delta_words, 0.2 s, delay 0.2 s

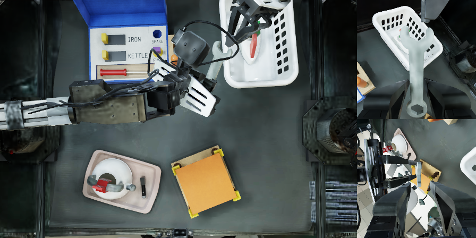R 107 544 181, -51 70 -50, 61 70 36, 31. L 62 606 112, 61 71 35, 74 -35 -57, 21. Camera 857, -1 100 4, 100 1 0

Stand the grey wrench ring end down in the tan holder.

R left 22 down 30 near 22 tipnear 1 close 1 L right 0 tipaway 0 close 21
